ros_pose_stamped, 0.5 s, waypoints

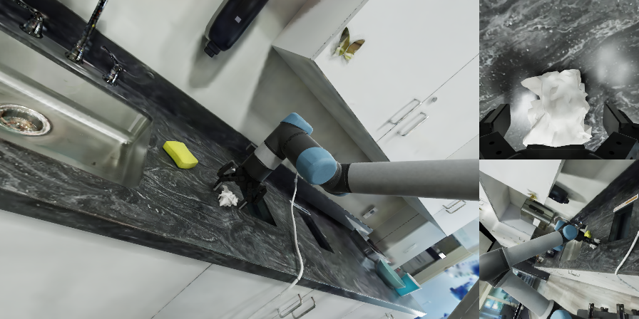R 514 33 159, -1 0 -100, -62 -79 1, 85. Camera 181 514 441, 61 -74 -28, -43 -61 66
pose: {position: {x: 0.5145, y: 0.0328, z: 0.1589}, orientation: {x: 0.945, y: -0.326, z: -0.003, w: 0.002}}
gripper: {position: 0.0849}

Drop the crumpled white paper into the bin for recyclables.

pose: {position: {x: 0.5147, y: 0.0315, z: 0.1574}, orientation: {x: 0.945, y: -0.327, z: -0.003, w: 0.002}}
gripper: {position: 0.0450}
